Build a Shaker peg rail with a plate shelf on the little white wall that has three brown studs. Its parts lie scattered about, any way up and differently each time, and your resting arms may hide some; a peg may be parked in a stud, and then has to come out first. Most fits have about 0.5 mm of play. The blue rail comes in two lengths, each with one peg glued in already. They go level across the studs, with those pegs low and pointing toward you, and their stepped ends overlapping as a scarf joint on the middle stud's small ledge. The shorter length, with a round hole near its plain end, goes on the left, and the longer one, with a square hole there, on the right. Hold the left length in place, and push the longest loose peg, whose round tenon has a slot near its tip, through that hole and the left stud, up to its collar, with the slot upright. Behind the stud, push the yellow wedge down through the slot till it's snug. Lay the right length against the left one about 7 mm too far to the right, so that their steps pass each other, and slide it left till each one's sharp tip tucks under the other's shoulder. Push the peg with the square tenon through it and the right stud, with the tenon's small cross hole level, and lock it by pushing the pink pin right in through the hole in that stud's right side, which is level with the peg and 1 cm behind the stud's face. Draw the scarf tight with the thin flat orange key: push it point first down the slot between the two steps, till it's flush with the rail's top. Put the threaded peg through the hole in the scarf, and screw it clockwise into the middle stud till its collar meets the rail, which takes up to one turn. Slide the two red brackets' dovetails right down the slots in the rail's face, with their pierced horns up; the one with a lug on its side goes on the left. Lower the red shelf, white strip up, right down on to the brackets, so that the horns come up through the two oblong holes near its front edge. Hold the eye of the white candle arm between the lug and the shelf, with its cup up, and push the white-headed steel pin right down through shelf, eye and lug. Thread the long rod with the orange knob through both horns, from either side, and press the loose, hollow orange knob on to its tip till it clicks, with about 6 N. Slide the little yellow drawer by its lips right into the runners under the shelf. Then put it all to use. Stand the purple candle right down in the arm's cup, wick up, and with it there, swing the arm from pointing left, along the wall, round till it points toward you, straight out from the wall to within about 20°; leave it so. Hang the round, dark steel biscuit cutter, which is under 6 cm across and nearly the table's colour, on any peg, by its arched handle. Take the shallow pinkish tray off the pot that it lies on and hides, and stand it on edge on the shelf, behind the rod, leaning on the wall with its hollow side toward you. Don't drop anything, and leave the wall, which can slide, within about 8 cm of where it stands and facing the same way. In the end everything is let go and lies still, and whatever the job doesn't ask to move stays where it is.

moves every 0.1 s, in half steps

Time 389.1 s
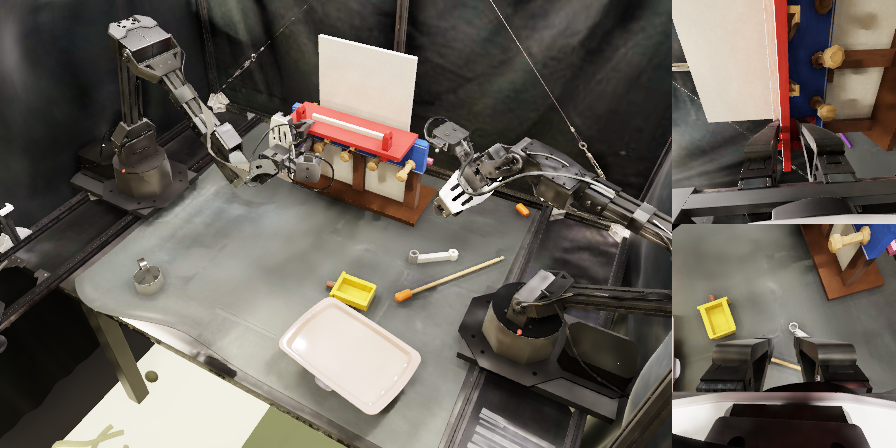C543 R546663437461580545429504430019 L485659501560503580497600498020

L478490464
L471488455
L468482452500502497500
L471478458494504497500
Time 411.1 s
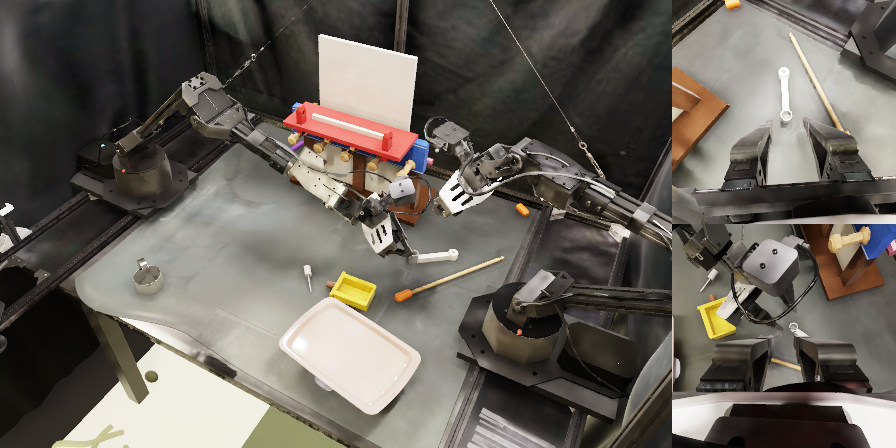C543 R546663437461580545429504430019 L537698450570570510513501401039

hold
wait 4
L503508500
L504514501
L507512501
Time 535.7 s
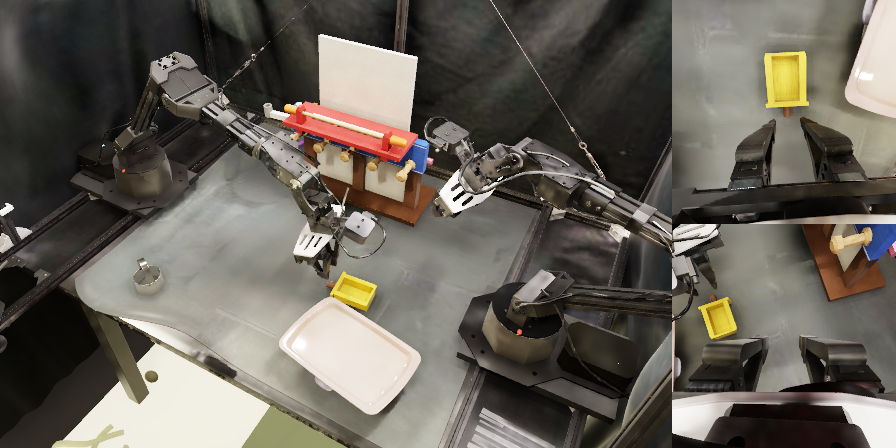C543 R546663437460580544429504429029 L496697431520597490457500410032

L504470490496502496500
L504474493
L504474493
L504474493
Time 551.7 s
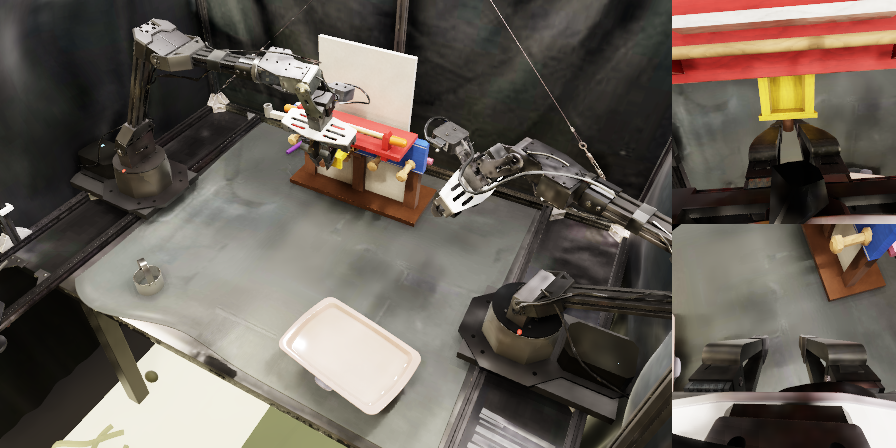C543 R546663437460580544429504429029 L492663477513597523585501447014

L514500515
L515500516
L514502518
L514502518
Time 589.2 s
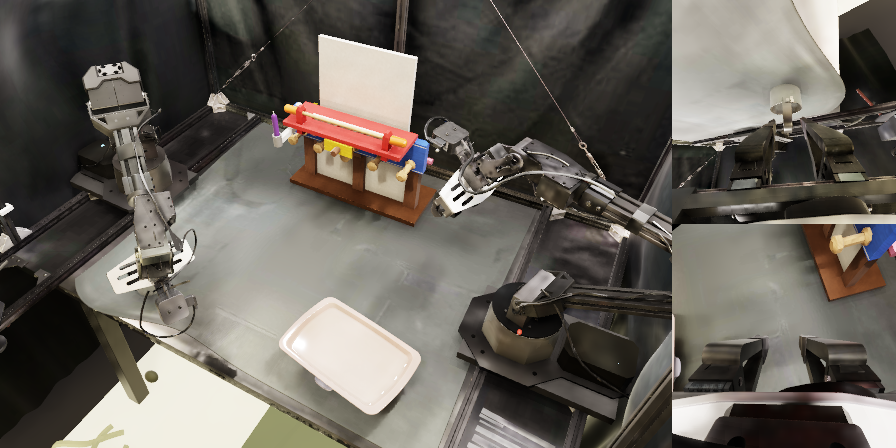C543 R546663437460580544429504429029 L405696426463579549418497442032

L495514506
L496512504
L497510506
L497510506
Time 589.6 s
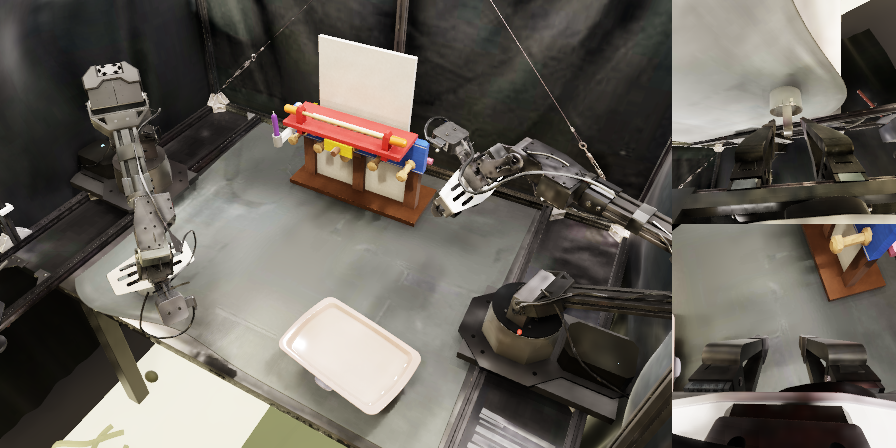C543 R546663437460580544429504429029 L405698427463579549418497442032

L497510506
L497508503
L497506503
L497506503
L497504503
L497504503
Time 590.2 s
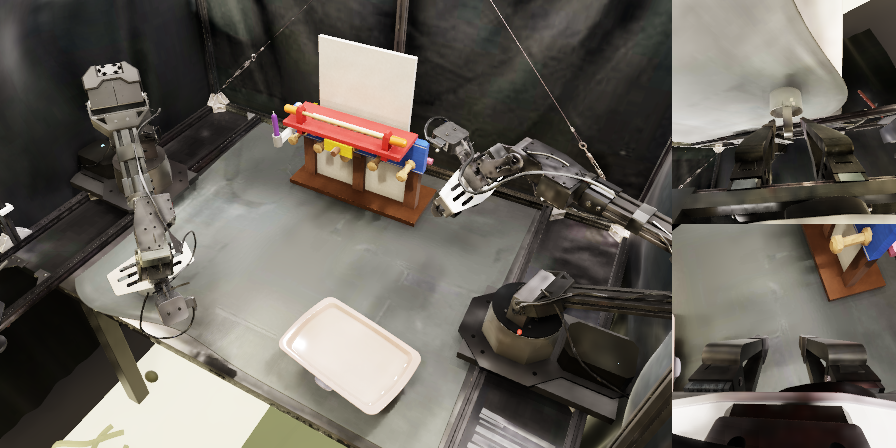C543 R546663437460580544429504429029 L405698427463579549418497443032

L499504501
L500504503
hold
hold
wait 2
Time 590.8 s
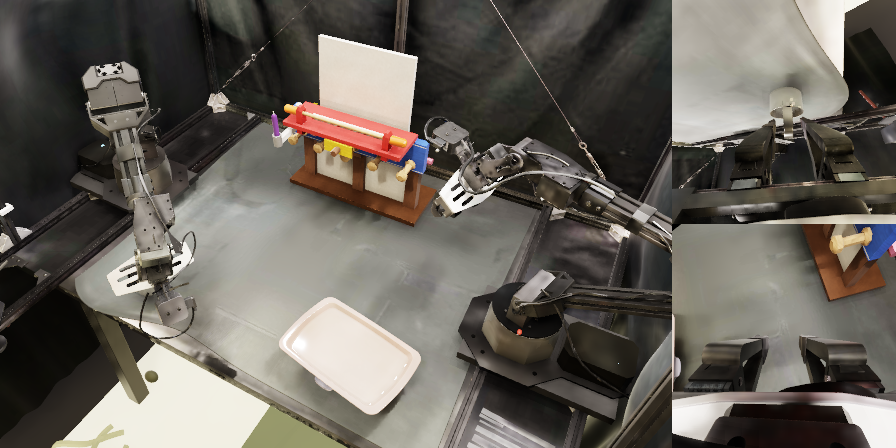C543 R546663437460580544429504429029 L405699427463579549418498443032

L500500500500500500468
L500500500500500500468
L500500500500500500481
L500500500500500500488
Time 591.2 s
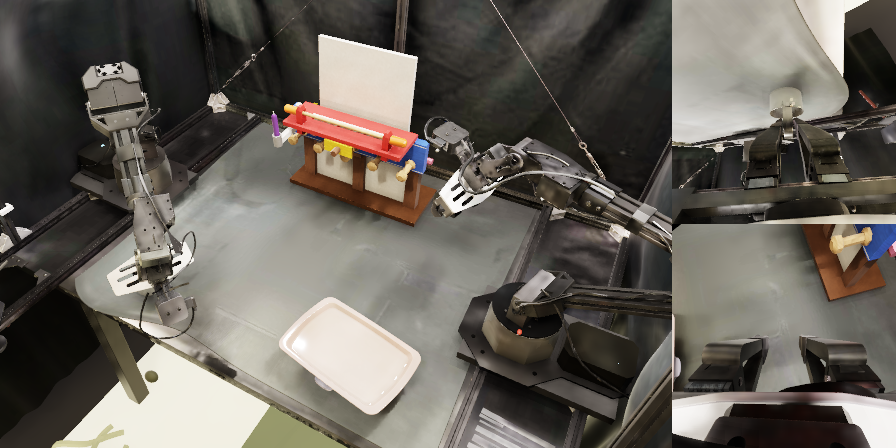C543 R546663437460580544429504429029 L405699427463579549418498443013

L500500500500500500488
L500500500500500500488
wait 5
L500490500
L499478501
L499466499
L500454497
L500456494
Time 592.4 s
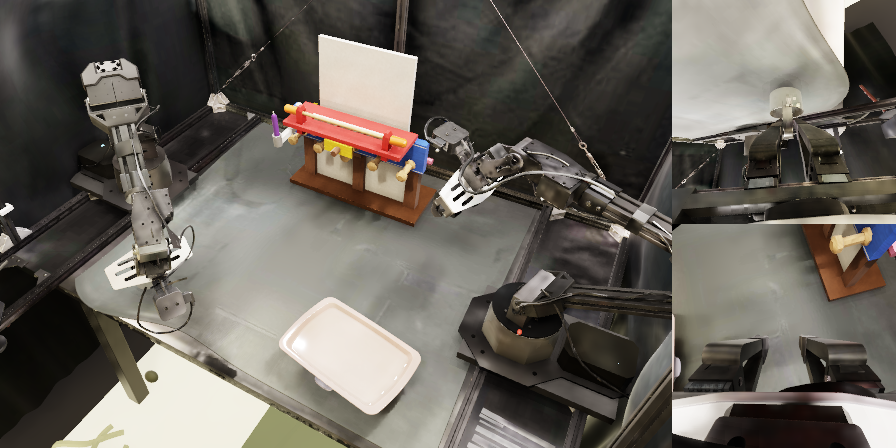C543 R546663437460580544429504429029 L404695428463578551418498443013

L501460493
L501474493
L502484491
L502490491
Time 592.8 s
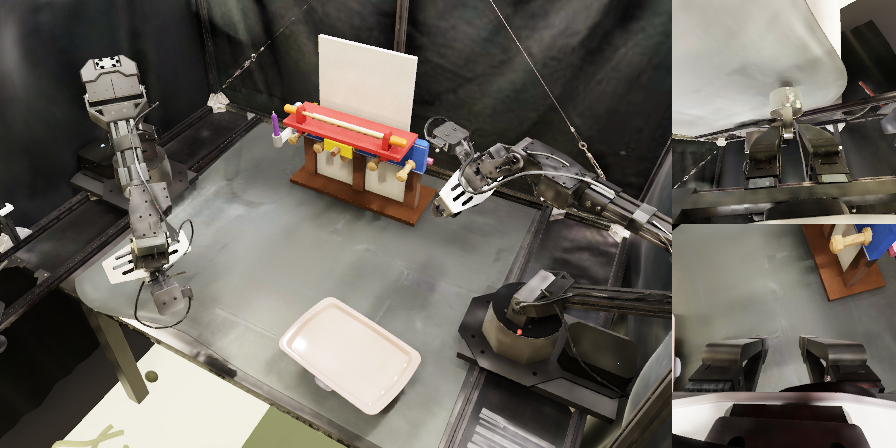C543 R546663437460580544429504429029 L404691428463578551417498444013

L501490493
L501492493
L501492493
L501494496
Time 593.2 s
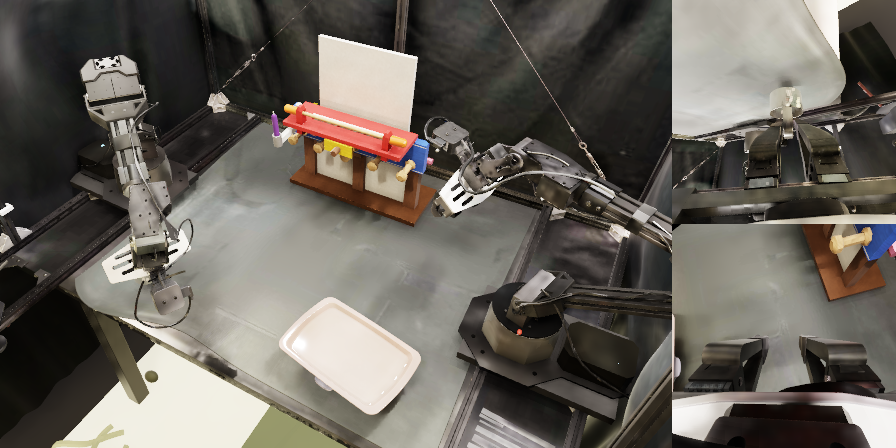C543 R546663437460580544429504429029 L404691428463579550418498443013

L501494496
hold
hold
hold
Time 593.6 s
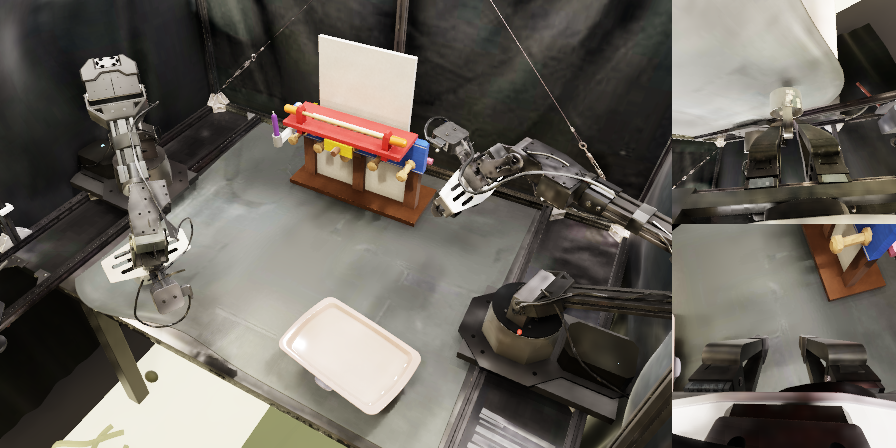C543 R546663437460580544429504429029 L404690427464579549418498443013

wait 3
L499500510500492500490
L500500518497484500490
L501494538493468496490
L506490554491454492490
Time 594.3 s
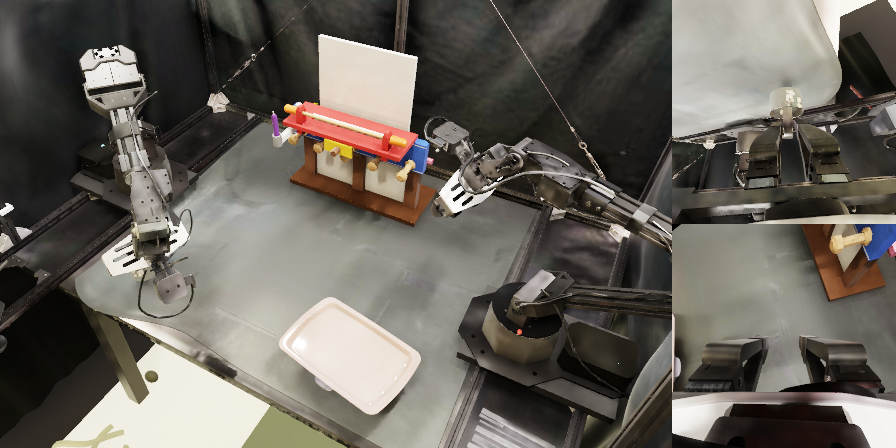C543 R546663437460580544429504429029 L404688430460581542425497434013

L517482561486434485490
L522478565484422482490
L534480561484412482490
L541486556486408482490
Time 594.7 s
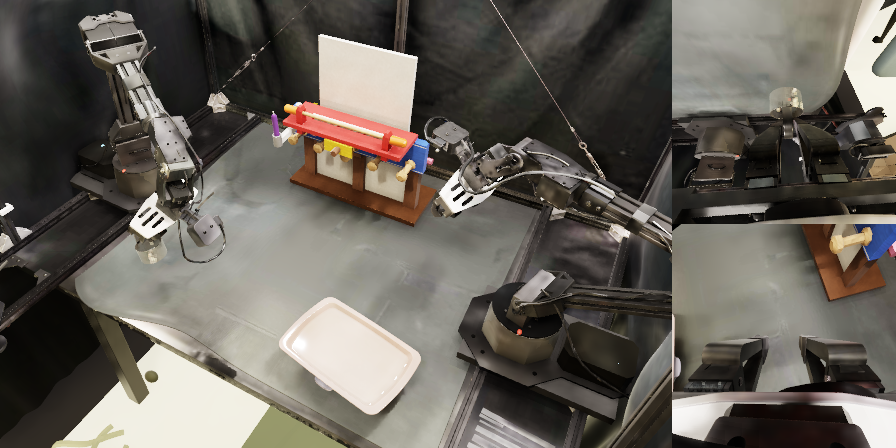C543 R546663437460580544429504429029 L408682441457589513463495407013

L551492551489406485490
L553496548491406486490
L558500547494406489490
L560504546494408492490
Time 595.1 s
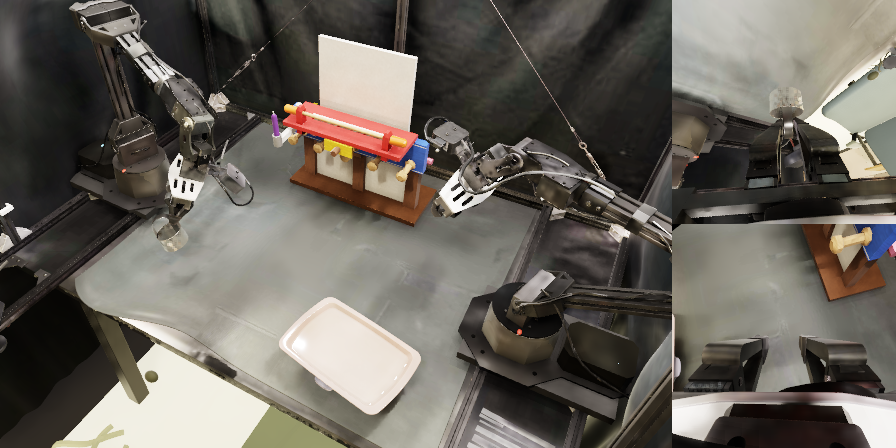C543 R546663437460580544429504429029 L418679450468593483520489403013

L561508549496408496490
L562510553494408497490
L561512558494408497490
L558514561493408499490
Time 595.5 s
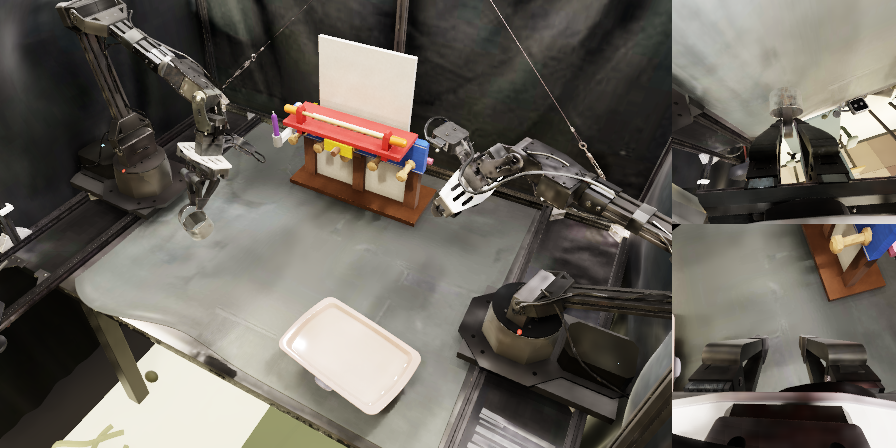C543 R546663437460580544429504429029 L428677459487593465568483429013

L554516562493408502490
L552518565492408503490
L548522570488408505490
L546522574488410505490
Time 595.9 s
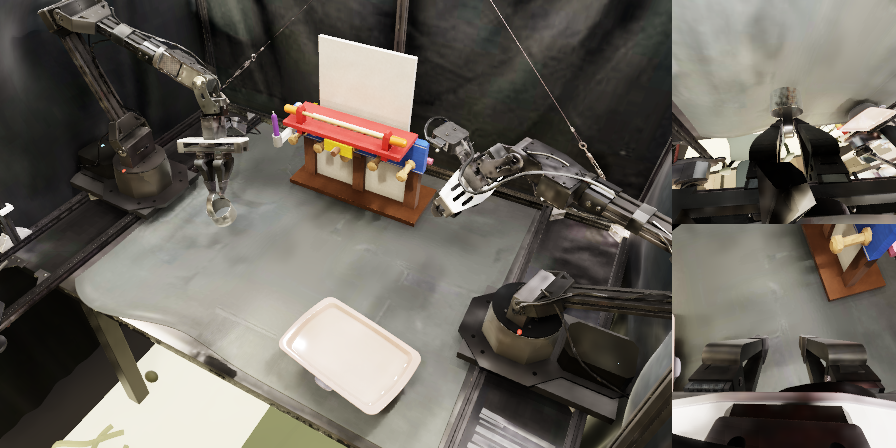C543 R546663437460580544429504429029 L435677469508590458593479471013

L545522578486410506490
L542522579483412507490
L545518581481412507490
L548514584479414508490
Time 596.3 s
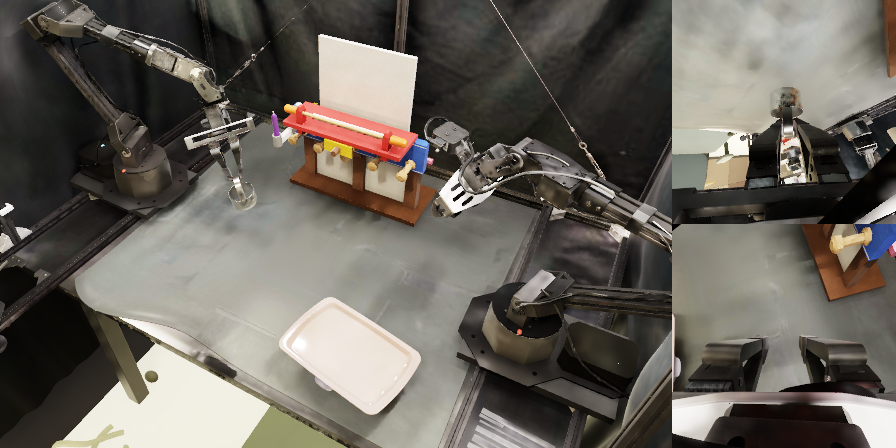C543 R546663437460580544429504429029 L443676483534585459592479533013

L554508584478418507490
L555504585476422508490
L555500579478434507490
L555498576481442507490
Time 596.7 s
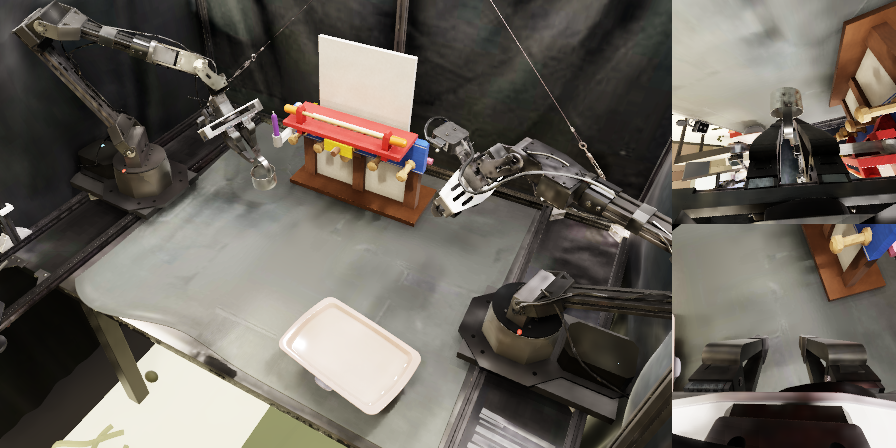C543 R546663437460580544429504429029 L452674496550580466569488572013

L554498565483456507490
L551496557485464505490
L541504550490476505490
L532510545495484506490
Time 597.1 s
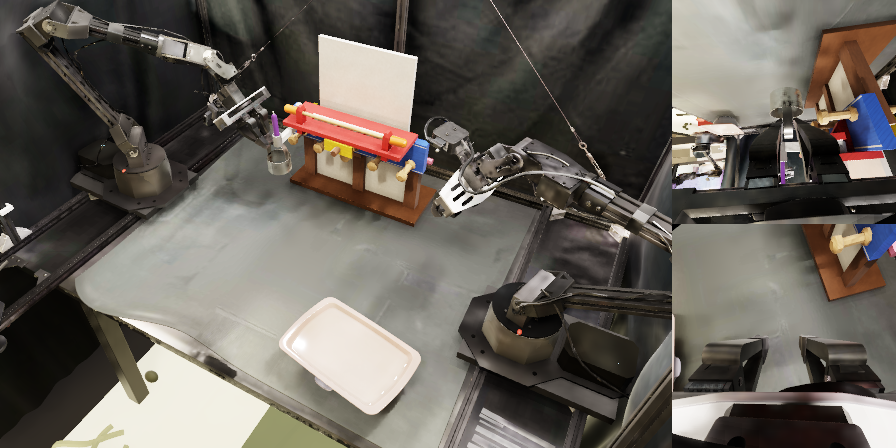C543 R546663437460580544429504429029 L459670504556577470554494584013

L526518540496492507490
L522522536498496509490
L514522526499498507490
L509522517497498506490
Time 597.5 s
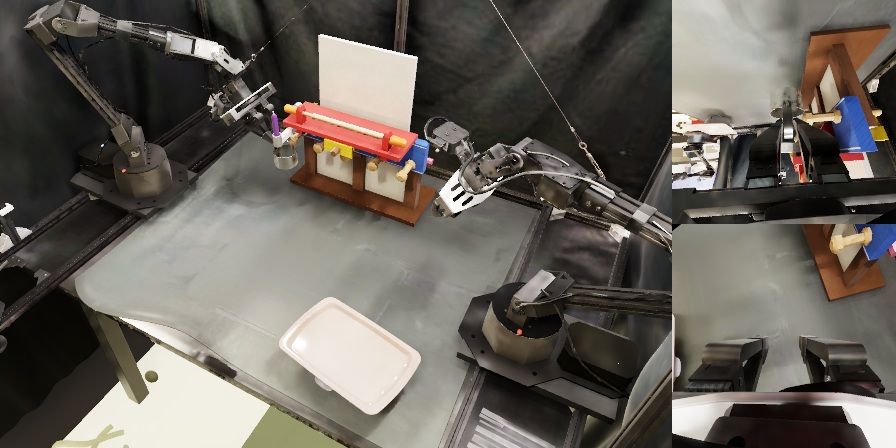C543 R546663437460580544429504429029 L462670508556577470552495585013

L506520511
L506520508
L506520508
L506520508
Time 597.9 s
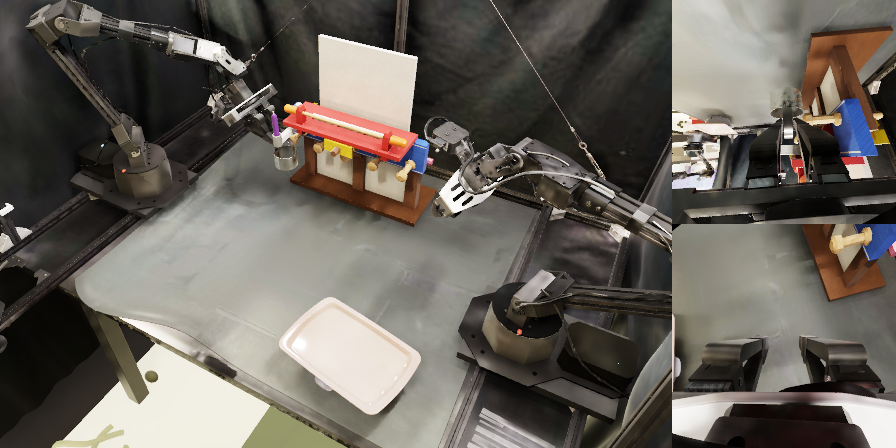C543 R546663437460580544429504429029 L462672509555578470552496585013

L502514507
L503508506
L501506501
hold
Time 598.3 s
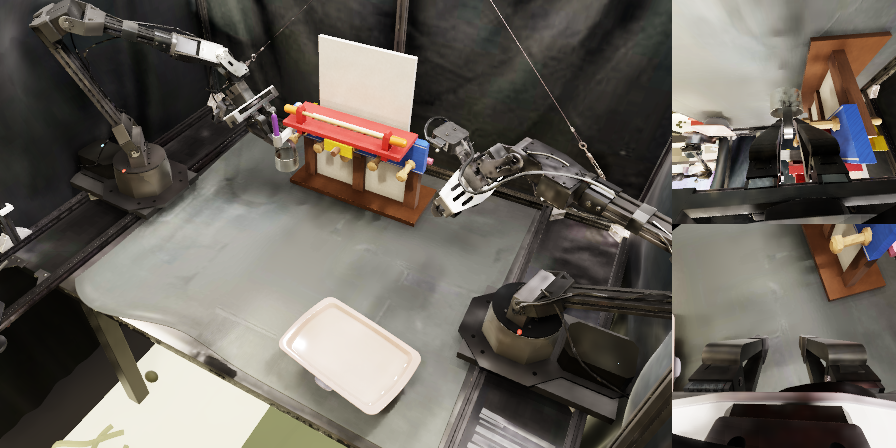C543 R546663437460580544429504429029 L462673510554578470552497585013

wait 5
L500500503
L502500507
L503500508
L505498510
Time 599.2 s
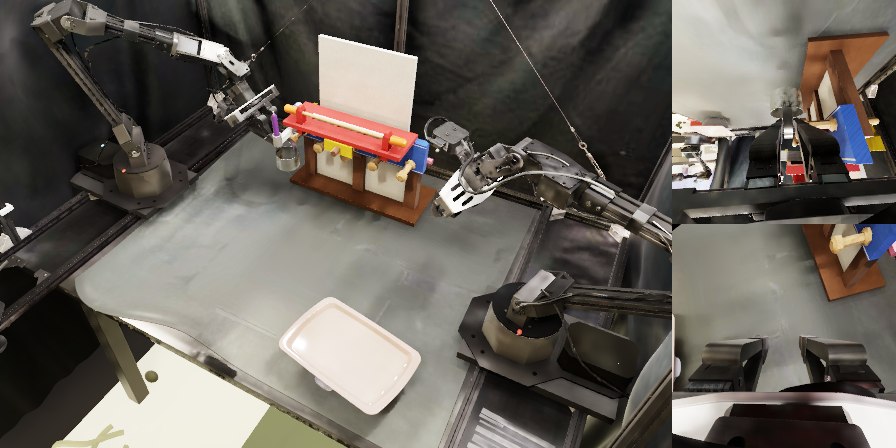C543 R546663437460580544429504429029 L463673511555578470552496585013

L506498511
L508498512
L508500512
L506500514
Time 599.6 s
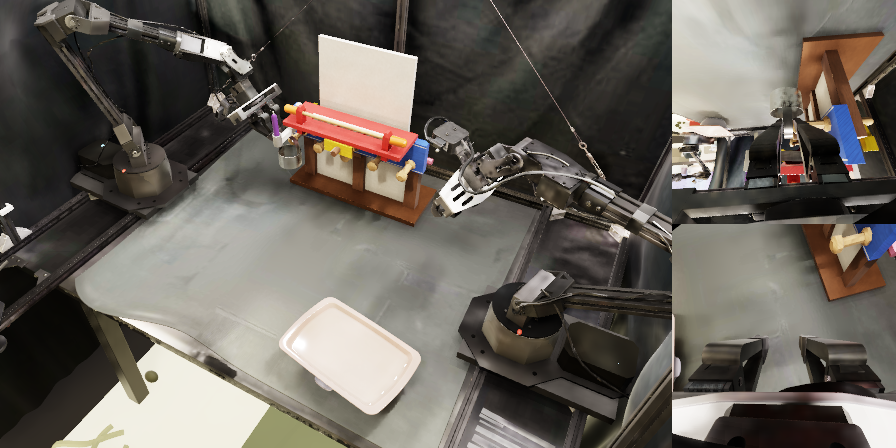C543 R546663437460580544429504429029 L464673513554578470552496585013

L506498514
L505500512
L508500512
L508498512
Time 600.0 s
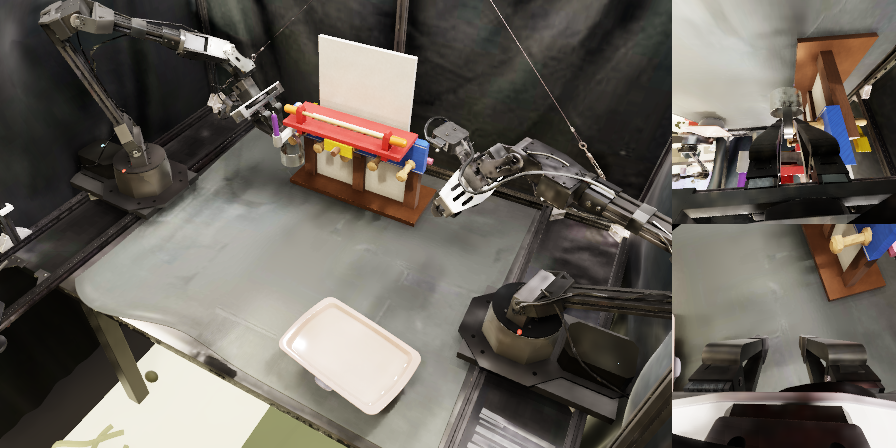C543 R546663437460580544429504429029 L465673515554578470552496585013

L506498514
L506500514
L506500514
L506498511
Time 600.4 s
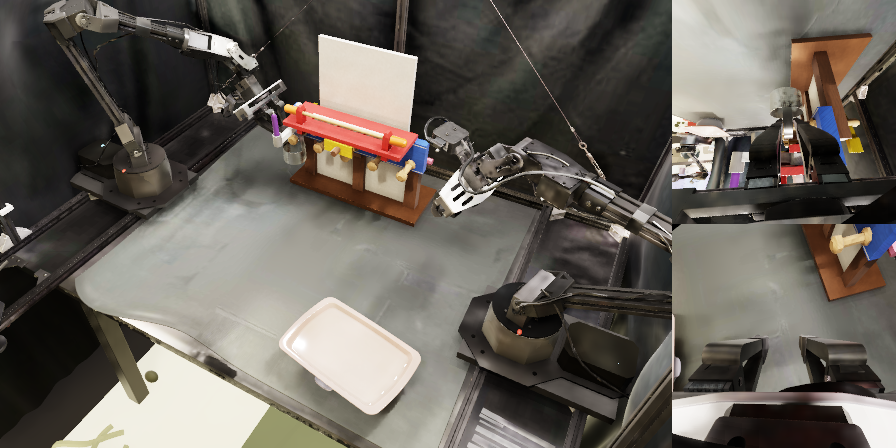C543 R546663437460580544429504429029 L467673517554578470552497585013

L505498512
L506498514
L506500514
L505502507
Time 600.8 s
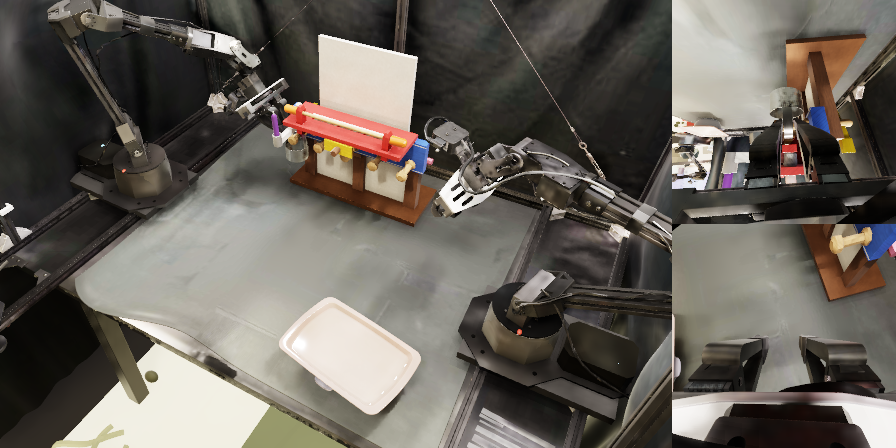C543 R546663437460580544429504429029 L468673519554578470552497585013

L501504501
L500506500
L500508500
L497508500
